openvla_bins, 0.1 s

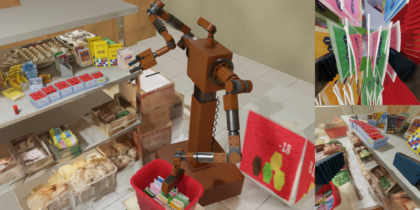R -164 -233 1837, -89 45 12, -18 -56 81, 88. L 80 535 1817, -10 77 63, 66 -42 62, 68. Camera 957, 0 -83 -56

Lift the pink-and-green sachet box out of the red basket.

128 128 128 128 128 128 255 128 128 128 128 128 128 167
